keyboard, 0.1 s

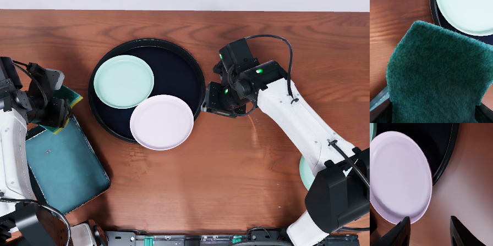R 83 755 314, -39 91 10, 92 40 -6, 36. L -302 724 295, 9 92 39, 98 -1 -20, 56. Camera 893, 2 94 34, 100 -2 0

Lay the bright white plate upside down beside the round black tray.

R> a3 f11 s10 k3 e2 l1 L> x38
